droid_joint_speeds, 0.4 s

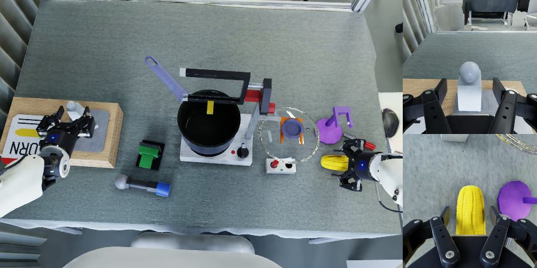R joints -53 -49 101 -49 79 -28 -18, 411 -423 25, 31 28 -91, 95 -8 30, 67. L joints -37 48 -75 -84 -5 31 13, 511 333 124, 91 1 -41, 0 -100 -1, 69. Camera 122 -36 988, 36 1 -93, 4 -100 0

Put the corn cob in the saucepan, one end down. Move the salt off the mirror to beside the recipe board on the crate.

[0.00, 0.00, 0.01, 0.00, -0.02, 0.03, -0.01, 1.00, 0.01, 0.00, 0.01, 0.00, 0.01, -0.02, 0.01, 1.00]
